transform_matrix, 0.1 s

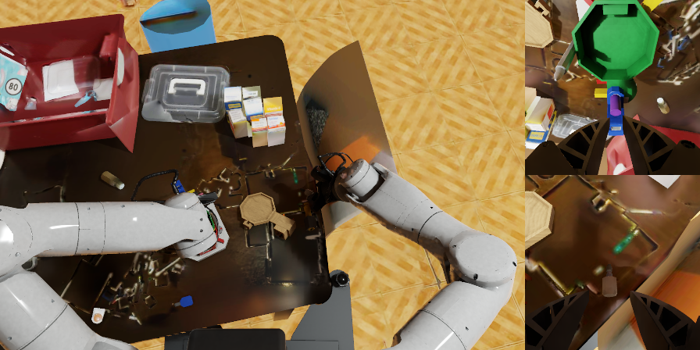R 484 -175 54, 26 36 -90, 81 -59 0, 43. L 393 168 233, 46 23 -86, -44 90 0, 23. Camera 69 -40 1194, 38 2 -92, 1 -100 -1
right matrix: 0.531 0.807 0.261 0.484 0.721 -0.591 0.361 -0.175 0.446 -0.004 -0.895 0.054; gripper: 0.043
left matrix: -0.771 -0.444 0.456 0.393 -0.379 0.896 0.231 0.168 -0.511 0.005 -0.859 0.233; gripper: 0.023

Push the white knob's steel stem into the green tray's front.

right matrix: 0.525 0.811 0.258 0.488 0.725 -0.585 0.363 -0.171 0.446 -0.004 -0.895 0.044
left matrix: -0.771 -0.443 0.458 0.393 -0.379 0.896 0.229 0.168 -0.512 0.003 -0.859 0.233
